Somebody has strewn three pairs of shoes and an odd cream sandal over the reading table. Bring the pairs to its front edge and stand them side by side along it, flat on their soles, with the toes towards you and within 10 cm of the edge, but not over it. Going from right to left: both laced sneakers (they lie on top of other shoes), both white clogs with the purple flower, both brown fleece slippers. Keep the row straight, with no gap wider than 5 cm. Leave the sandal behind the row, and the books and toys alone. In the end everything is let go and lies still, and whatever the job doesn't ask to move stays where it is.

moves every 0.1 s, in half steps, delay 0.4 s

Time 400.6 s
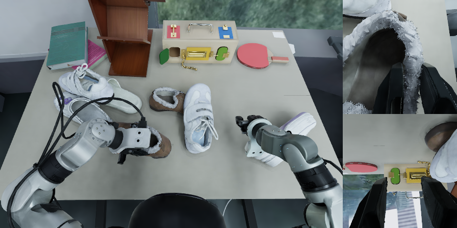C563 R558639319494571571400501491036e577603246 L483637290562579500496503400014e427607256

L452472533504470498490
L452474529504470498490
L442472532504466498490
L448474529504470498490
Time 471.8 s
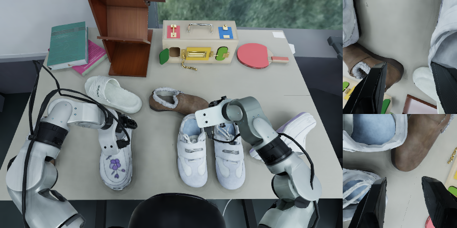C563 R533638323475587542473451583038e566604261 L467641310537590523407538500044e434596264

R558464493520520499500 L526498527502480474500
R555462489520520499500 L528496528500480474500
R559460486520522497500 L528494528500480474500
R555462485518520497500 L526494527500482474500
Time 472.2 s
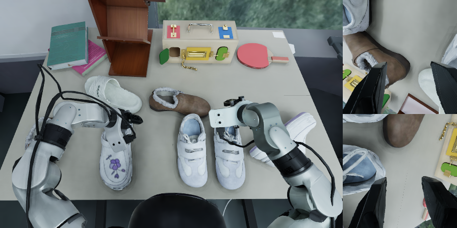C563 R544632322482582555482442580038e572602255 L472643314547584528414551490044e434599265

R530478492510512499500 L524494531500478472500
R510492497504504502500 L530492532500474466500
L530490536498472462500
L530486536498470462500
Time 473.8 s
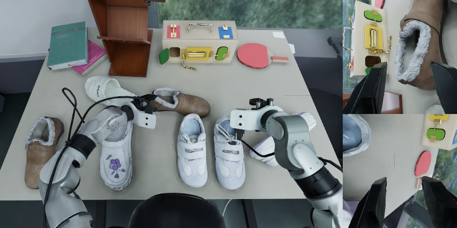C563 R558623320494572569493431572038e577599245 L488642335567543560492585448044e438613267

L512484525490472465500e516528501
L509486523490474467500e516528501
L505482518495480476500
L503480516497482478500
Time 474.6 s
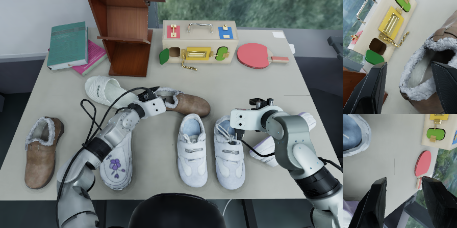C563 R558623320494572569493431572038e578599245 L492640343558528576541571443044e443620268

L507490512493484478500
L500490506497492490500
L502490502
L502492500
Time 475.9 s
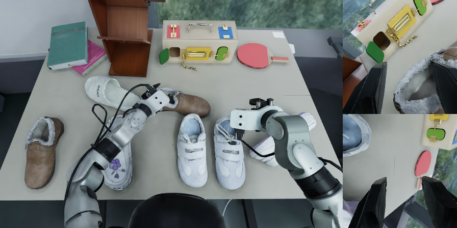C563 R558623320494572569493431572038e578599245 L495639346550523583564555446044e447623269

L505502512484474467500
L503502512484472467500
L503502510484472467500
L504504508482472467500
L502504506482472467500
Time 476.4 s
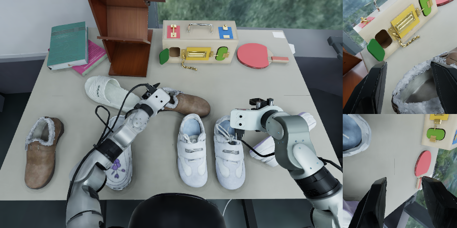C563 R558623320494572569493431572038e578599245 L495639347546521586572548450044e449625269

L502504504482472467500
L500504502480472467500
L502504502480474467500
L502504500480474467500
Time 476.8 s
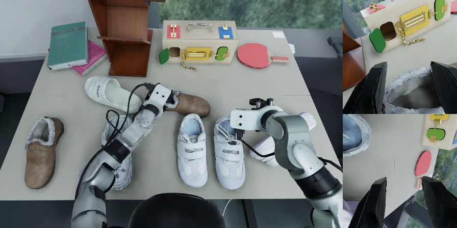C563 R558623320494572569493431572038e578599245 L496639348534522591588528461044e453627270

L502502498482474467500
L504498496482476469500
L504498494482476469500
L504500492480476469500
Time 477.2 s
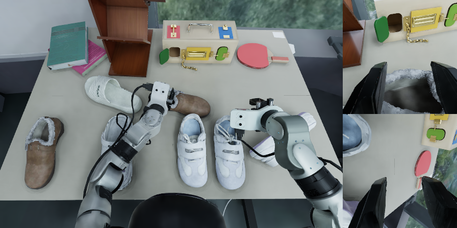C563 R558623320494572569493431572038e578599245 L496640349522527594597506475044e458629270

L508494492482476467500
L508492492480476469500
L508492492482476469500
L505492490482478469500
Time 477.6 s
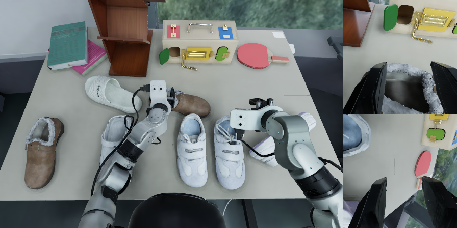C563 R558623320494572569493431572038e578599245 L496640348512534593599485493044e463630270

L505492488482478469500
L505490486480478469500
L509492485480478469500
L507494484480478469500
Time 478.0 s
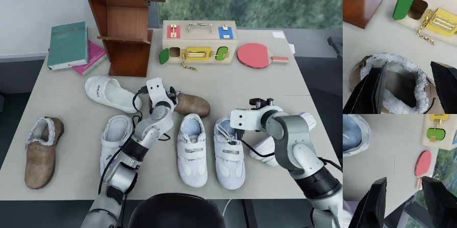C563 R558623320494572569493431572038e578599245 L495640347503544590593467513044e467630270

L507496484480478469500
L507496484480478469500
L509496481480480471500
L509500479480480471500
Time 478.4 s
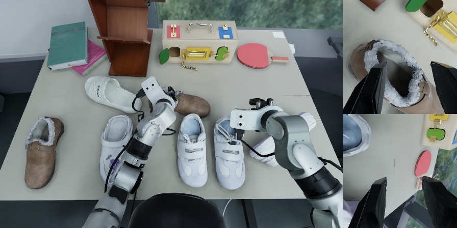C563 R558623320494572569493431572038e578599245 L494640345499556583582453533044e471629270

L509502479478480471500
L511506479478480471500
L511510479478480473500
L513506487487488485500
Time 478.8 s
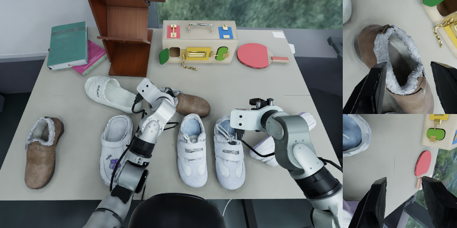C563 R558623320494572569493431572038e578599245 L493641342497568574565445553044e474628270

L514504493493494490500e520496497
L516506495496498494500e518498495
L510506497496496496500
L508504500498496496500
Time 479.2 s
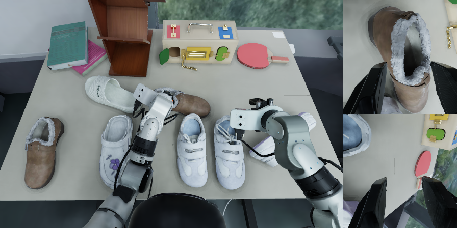C563 R558623320494572569493431572038e578599245 L493643338500578562546445569044e477627270

L514502499498498496500
L516502499498498496500
L514502499
L516494499
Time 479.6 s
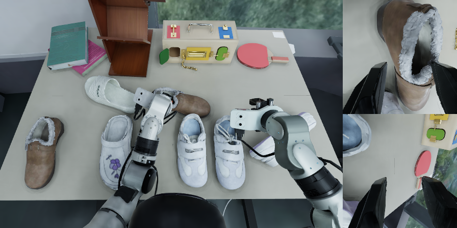C563 R558623320494572569493431572038e578599245 L493647337502582557538447575044e479627270

L514490501504504502500
L514490501504504502500
L512490501504504502500
L512488501506506504500
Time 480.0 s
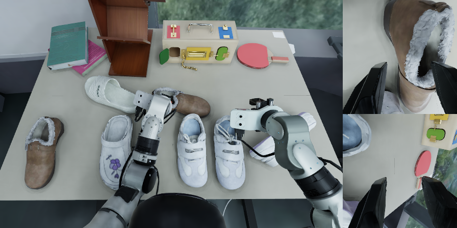C563 R558623320494572569493431572038e578599245 L493649336503584554534449579044e479626270

L514488501506506504500
L510490501504504504500
L506496502
L504496502
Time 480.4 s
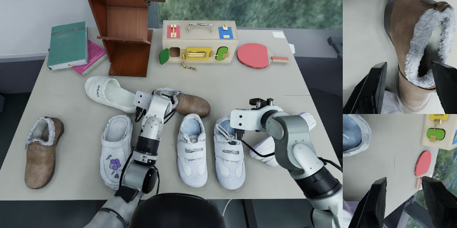C563 R558623320494572569493431572038e578599245 L493649336503584554533448579044e480626270

L504496502
hold
hold
hold
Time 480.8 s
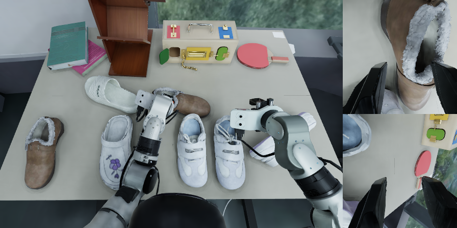C563 R558623320494572569493431572038e578599245 L494648336503584555535448578044e480626270

L496514508502500500500
L491528517
L491542519
L491550517
L495540512
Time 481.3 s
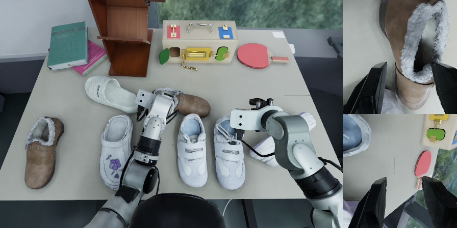C563 R558623320494572569493431572038e578599245 L495648337503583555535447577044e480626270

L493532510
L492520506
L492514504
L494504504502498500460
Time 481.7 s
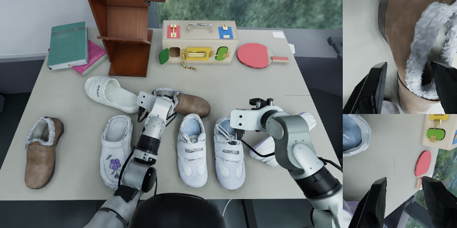C563 R558623320494572569493431572038e578599245 L495655340504583556536447577044e479625270

L494502502502498500460
L492502500500498500467
L492502500500498500467
L492502500500498502467
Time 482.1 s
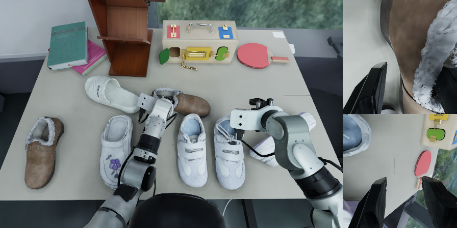C563 R558623320494572569493431572038e578599245 L495658340504583556535446577039e479625271

L490486503
L488468503
L470452508498498506490
L457434517500498508490
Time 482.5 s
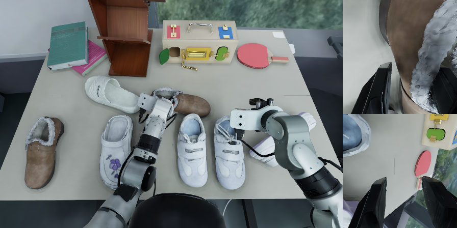C563 R558623320494572569493431572038e578599245 L495658341504583556535446576034e479625271

L471448516
L494472508
L508486504
L508484506506502498475
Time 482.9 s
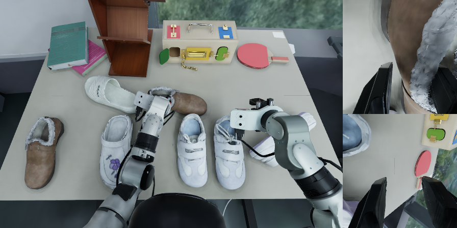C563 R558623320494572569493431572038e578599245 L490655341500584554536450579032e478624272

L506484506506502498476
L506486506504502498476
L506492504
L504494504502500500479
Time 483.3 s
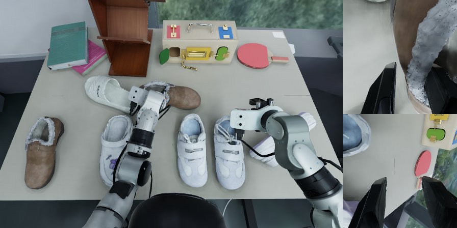C563 R558623320494572569493431572038e578599245 L487652341498585553537451579025e476622273

L500496502502500500487
L500498502502500500487
L500498502502500500487
hold
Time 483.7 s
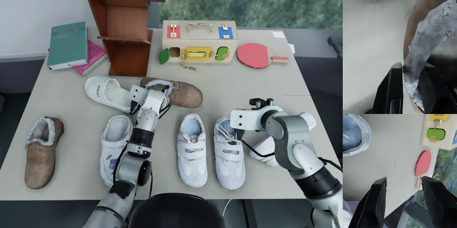C563 R558623320494572569493431572038e578599245 L488650342499584554537450578014e476621273

hold
L464478496490506507490
L428456494483510513490
L413448491483512515490
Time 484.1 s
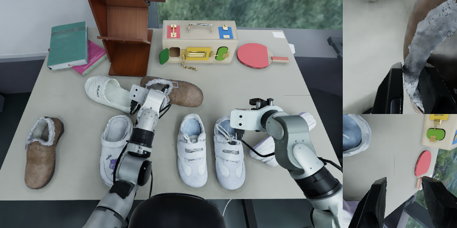C563 R558623320494572569493431572038e578599245 L488650342499584555537449578014e476621273

L429458488485514513490
L437470484485514511490
L457476491490508507490
L455478489492508506490
L447476487494508506490
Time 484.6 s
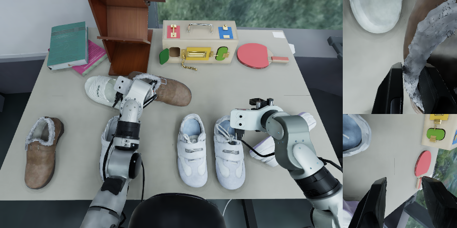C563 R558623320494572569493431572038e578599245 L475643342494587549544458580014e470616276

L429466486495508510490
L453474491496506506490
L455474491498506506490
L447476487498506506490
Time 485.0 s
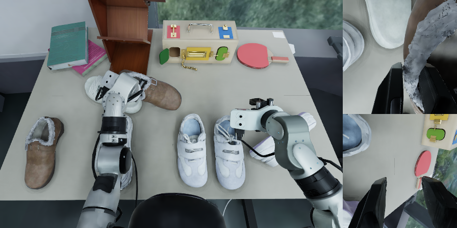C563 R558623320494572569493431572038e578599245 L465638340491589544551466579014e464613277

L429468484498506508490
L453474491498506504490
L455478489498506506490
L449476485500506508490
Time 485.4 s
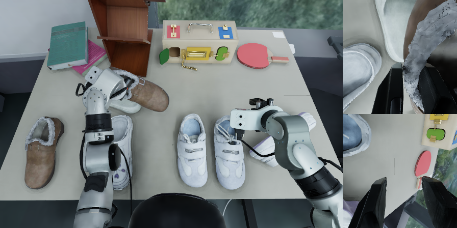C563 R558623320494572569493431572038e578599245 L455634338486589543555471578014e458609277

L429468480503506512490
L455476487502506506490
L457476487502506506490
L451476483502506508490
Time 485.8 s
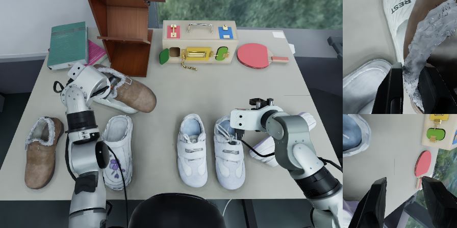C563 R558623320494572569493431572038e578599245 L444629337483588544559474576014e453605276

L430470476503506512490
L453480483502504508490
L455484481501506510490
L447480477503508512490
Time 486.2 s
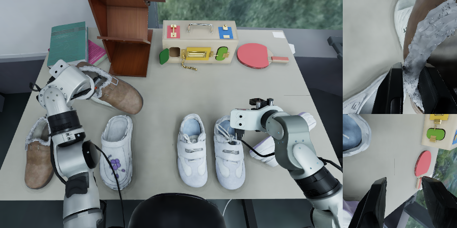C563 R558623320494572569493431572038e578599245 L434624334478586546563477574014e448603274

L428474466503506516490
L453486477501506510490
L457494477499510512490
L446498469497512514490
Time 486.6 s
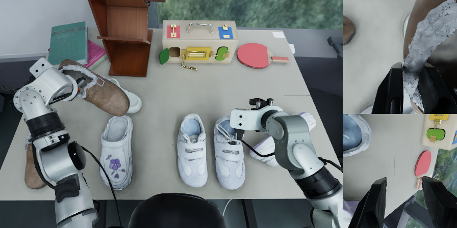C563 R558623320494572569493431572038e578599245 L424619331474583549567479571014e442599272

L436500462495510518490
L444520465489514517490
L454534469485520517490
L464552466477524515490
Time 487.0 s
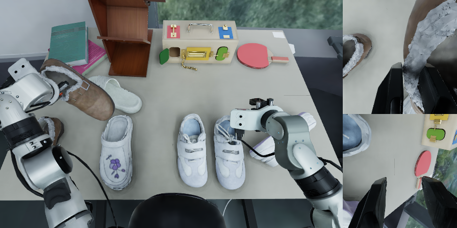C563 R558623320494572569493431572038e578599245 L414616326469580552572484567014e437596268

L476560467475526512490
L492562472472530508490
L496560474470530508490
L502556474470530506490
